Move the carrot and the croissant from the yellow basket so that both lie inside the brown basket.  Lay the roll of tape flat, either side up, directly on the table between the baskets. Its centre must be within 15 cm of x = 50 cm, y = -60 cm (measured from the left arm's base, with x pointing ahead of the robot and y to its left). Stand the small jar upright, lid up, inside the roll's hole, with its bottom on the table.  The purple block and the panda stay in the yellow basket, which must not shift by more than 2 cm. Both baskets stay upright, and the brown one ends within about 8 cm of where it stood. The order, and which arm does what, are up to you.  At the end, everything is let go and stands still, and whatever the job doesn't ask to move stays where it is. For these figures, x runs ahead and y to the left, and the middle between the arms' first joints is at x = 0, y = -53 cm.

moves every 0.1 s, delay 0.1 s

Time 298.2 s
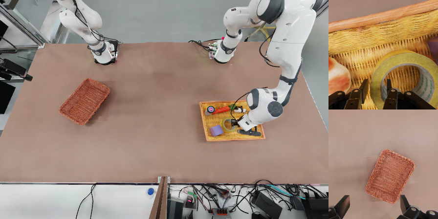C570 R354610323502600503400502507084e360566436 L622727302500600499401500516026e625591397

L500507494500500500480
L500507494501500500481
L500501494501500500481
L500495495
L500479495
L500462496
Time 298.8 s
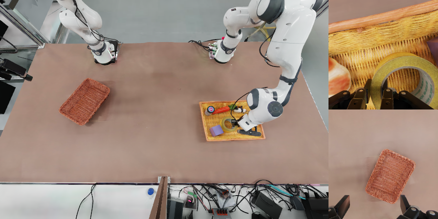C570 R354610323502600503400502507084e360566436 L622727301500600499401500516019e625590397

L496439497502501500490
L493421499
L471421504502504500490
L451428509502506500490
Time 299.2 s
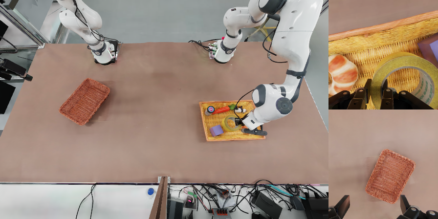C570 R354610323502600503400502507084e360566436 L621712301500600499401501516019e625585402

L429450514502509500490
L417468517502511500490
L412485519502511499490
L413495520502512499490
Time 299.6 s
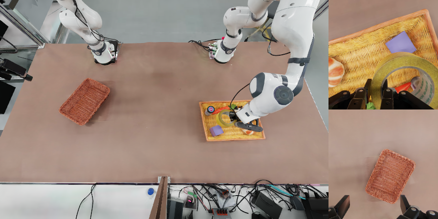C570 R354610323502600503400502507084e360566436 L601696304499600498404500528019e621579410

L415498520502513499490
L416499518502513499490
L416499516502514499490
L415500514502514499490
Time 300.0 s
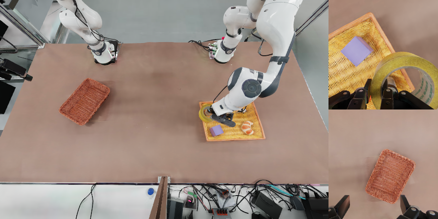C570 R354610323502600503400502507084e360566436 L574695311499600498410500543019e614578412

L413500510502514499490
L411501507502514499490
L410503506502514499490
L410506505502514499490
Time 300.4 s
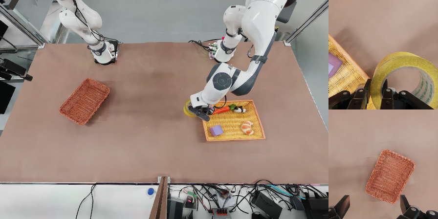C570 R354610323502600503400502507084e360566436 L548694317499600498419500559019e607581411

L410513505502513499490
L410518505502513499490
L415530505503512499490
L419540504503511498490
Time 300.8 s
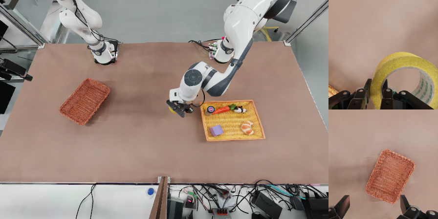C570 R354610323502600503400502507084e360566436 L522697322499600498431501572019e597588407

L434549501503509498490
L447555498502508499490
L465552495502505499490
L477546492502503500490
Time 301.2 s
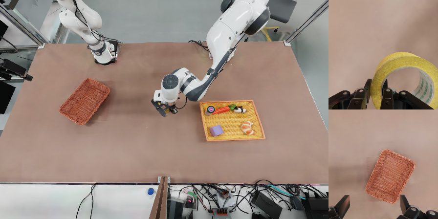C570 R354610323502600503400502507084e360566436 L504710326500600499440501580019e586600401

L485534490
L489523490
L491513492
L492506493
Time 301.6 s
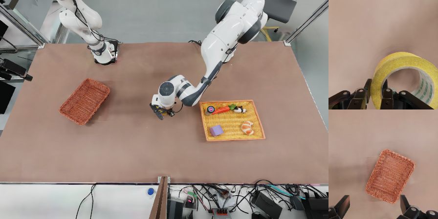C570 R354610323502600503400502507084e360566436 L501721325500600501441500581019e583608398

L493503494
L493502494
L493503495
L493503495
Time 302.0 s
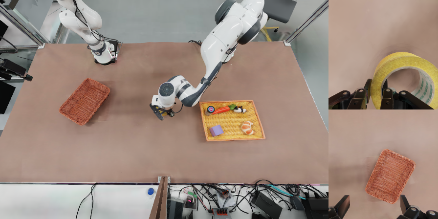C570 R354610323502600503400502507084e360566436 L501721325500600500441500581019e583609398

L493504495
L494504495
L494504495
L494504495
L494504495
L494504495
L494504496
L495503498
L497502499
hold
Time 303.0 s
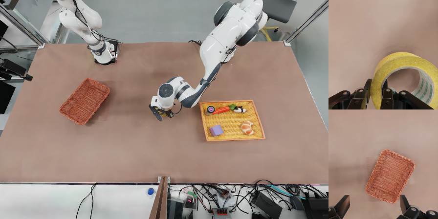C570 R354610323502600503400502507084e360566436 L499722323499600500441500581019e582611397

L501498501
L502497502
L503497502
L503498502
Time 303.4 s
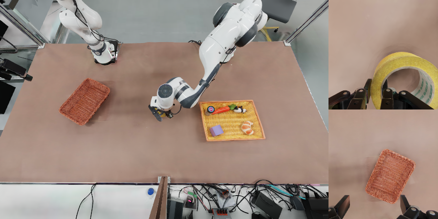C570 R354610323502600503400502507084e360566436 L499723323499600500441500581019e581612397

L502498502
L502498502
L502498502
L502498502
L502503502
L501507501
L500512501
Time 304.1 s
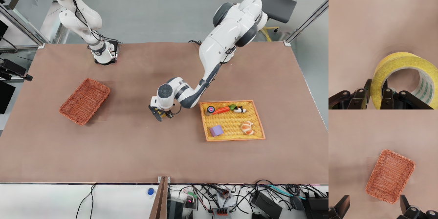C570 R354610323502600503400502507084e360566436 L499723323500600500441500581019e581612397

L499516500499500500490
L498518499
L497518497
L496515496
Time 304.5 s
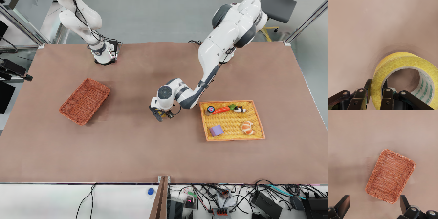C570 R354610323502600503400502507084e360566436 L500727324501600501442500581019e581614397

L495513495498500502490
L495509495498500502529
L495507496498499502529
L495507496498499502529
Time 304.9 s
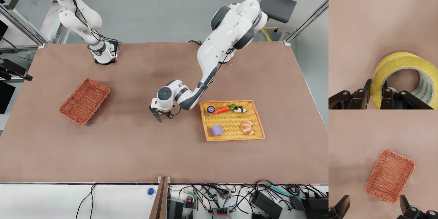C570 R354610323502600503400502507084e360566436 L500729324501600501442500581023e580615397

L496507496498499502520
L497507497498499502508
L497506497
L498500498
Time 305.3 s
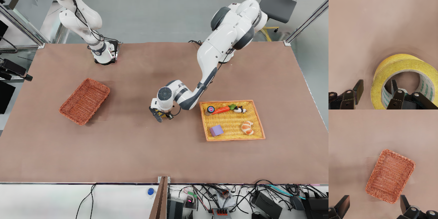C570 R354610323502600503400502507084e360566436 L499729323501600500442500581048e580616396

L499494499
L500477500499499500500
L502462502
L509442505501500500500
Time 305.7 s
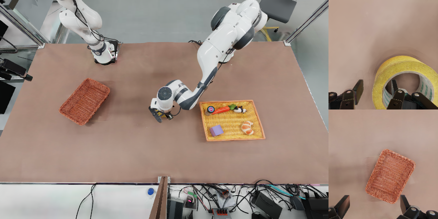C570 R354610323502600503400502507084e360566436 L498727322500600499442500581048e580614397

L517427507
L540431510504503501500
L562442513505504502500
L583464518507506503500
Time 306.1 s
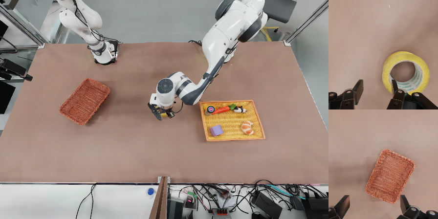C570 R354610323502600503400502507084e360566436 L502707319501600497444503583048e585605400

L596480522508506504500
L599492526509507504500
L597499526508507505500
L593501526507508506500
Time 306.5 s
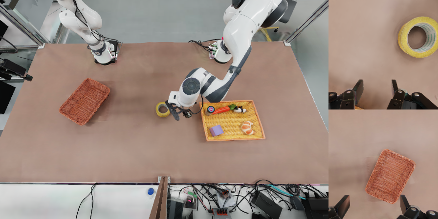C570 R354610323502600503400502507084e360566436 L529699319500600504450496587048e599591403

L590502526507508506500
L588502525506509506500
L587501523506509506500
L586502522506508506500
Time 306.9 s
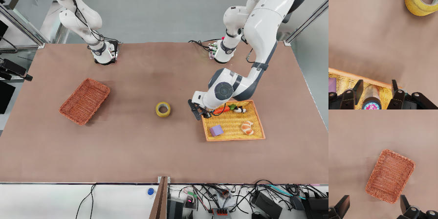C570 R354610323502600503400502507084e360566436 L558699321498599512461488591048e612583407

L585504521506507506500
L584508521506507505500
L582512522506506504500
L571517522505505504500
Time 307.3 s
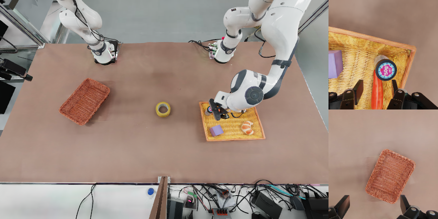C570 R354610323502600503400502507084e360566436 L585701322497598518471482594048e621579410

L560522521505505504500
L541526520504503503500
L527529517503501503500
L512528513
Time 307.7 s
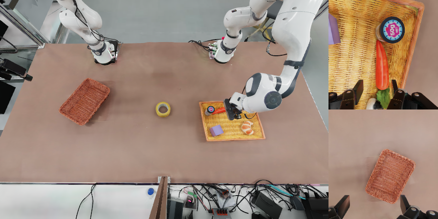C570 R354610323502600503400502507084e360566436 L605707325497597523477477594048e626579409

L504526509
L501519507
L500513506
L501508506
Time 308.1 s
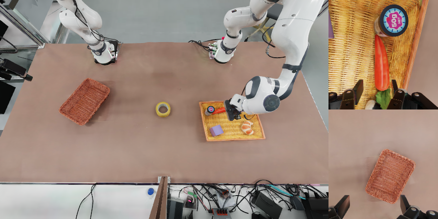C570 R354610323502600503400502507084e360566436 L606712326496597525477475594048e627581407

L502505506
L502505506
L502505506
L502505506
L502505506
L502504506
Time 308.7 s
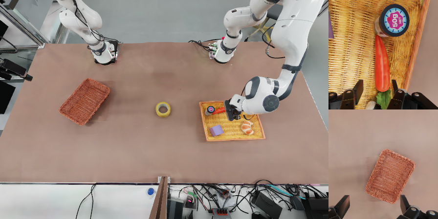C570 R354610323502600503400502507084e360566436 L607713326496597525477475594048e627581407

L501502506
L499499504
L498497503
L497497503
